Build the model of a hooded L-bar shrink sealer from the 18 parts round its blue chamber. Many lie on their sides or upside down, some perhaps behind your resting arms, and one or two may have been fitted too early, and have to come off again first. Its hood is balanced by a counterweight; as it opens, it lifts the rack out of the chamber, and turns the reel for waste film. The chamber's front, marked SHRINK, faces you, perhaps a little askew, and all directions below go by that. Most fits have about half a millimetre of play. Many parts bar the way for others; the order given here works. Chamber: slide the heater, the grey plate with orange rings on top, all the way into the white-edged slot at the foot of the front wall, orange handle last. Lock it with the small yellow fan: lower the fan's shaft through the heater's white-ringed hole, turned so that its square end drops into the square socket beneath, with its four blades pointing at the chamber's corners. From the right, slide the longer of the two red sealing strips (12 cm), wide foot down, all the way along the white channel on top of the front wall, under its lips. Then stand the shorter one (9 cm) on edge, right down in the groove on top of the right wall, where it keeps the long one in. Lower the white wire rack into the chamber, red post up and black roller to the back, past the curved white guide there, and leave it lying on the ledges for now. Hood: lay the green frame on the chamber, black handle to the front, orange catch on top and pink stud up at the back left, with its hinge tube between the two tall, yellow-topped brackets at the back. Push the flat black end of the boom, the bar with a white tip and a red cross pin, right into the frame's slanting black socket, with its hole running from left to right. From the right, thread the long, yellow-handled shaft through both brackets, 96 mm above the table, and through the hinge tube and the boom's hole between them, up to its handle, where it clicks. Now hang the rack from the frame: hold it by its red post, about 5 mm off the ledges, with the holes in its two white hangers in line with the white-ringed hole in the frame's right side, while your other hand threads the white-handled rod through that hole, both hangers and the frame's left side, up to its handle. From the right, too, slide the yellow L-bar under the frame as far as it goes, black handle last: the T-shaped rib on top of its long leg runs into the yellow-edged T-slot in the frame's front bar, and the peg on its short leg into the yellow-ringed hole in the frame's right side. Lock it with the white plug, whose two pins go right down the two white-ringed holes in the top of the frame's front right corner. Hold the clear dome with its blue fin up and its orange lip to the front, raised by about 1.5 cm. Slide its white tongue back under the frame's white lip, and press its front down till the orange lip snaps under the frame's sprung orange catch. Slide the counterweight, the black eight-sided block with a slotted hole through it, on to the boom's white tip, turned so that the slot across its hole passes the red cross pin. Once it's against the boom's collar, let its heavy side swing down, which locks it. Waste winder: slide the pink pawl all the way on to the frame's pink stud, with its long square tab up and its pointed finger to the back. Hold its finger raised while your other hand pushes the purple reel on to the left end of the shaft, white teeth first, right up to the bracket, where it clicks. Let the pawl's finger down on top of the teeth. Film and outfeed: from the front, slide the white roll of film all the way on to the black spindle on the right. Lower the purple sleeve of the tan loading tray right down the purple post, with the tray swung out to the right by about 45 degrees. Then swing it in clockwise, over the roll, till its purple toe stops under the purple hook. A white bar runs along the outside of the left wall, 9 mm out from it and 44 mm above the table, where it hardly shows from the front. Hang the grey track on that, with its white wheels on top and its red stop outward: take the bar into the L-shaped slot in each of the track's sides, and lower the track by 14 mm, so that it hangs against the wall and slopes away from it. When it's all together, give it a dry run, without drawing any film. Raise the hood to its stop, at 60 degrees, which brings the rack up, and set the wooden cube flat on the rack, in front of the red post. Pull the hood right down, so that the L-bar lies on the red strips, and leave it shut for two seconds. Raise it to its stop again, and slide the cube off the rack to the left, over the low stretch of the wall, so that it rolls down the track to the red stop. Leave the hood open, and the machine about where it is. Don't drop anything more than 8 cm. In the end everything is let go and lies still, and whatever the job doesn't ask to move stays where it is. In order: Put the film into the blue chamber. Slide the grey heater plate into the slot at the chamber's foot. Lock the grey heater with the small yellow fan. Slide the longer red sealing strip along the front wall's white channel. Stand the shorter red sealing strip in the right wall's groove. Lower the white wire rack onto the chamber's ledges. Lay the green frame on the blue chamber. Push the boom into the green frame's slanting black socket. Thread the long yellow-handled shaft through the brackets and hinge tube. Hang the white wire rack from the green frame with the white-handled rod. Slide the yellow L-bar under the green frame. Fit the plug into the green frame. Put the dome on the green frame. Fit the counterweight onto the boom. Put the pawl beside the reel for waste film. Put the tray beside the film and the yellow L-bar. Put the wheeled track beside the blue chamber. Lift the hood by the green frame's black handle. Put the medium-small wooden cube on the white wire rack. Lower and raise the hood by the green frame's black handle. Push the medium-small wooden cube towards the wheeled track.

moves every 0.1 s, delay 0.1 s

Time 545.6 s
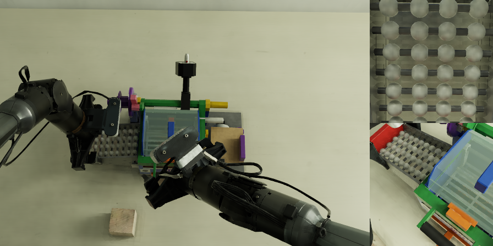C565 R500671309453574547577508564098 L462701328526596500499500400080

hold
L500503500
L500506500
L500506499
L500507499
L500509498
L500508498
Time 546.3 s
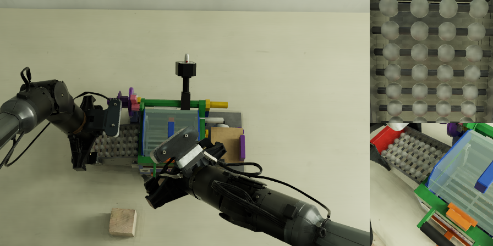C565 R500671309453574547577508564098 L462704328526596500500500400080

L500507499
L500507499
L500505499
L500503498
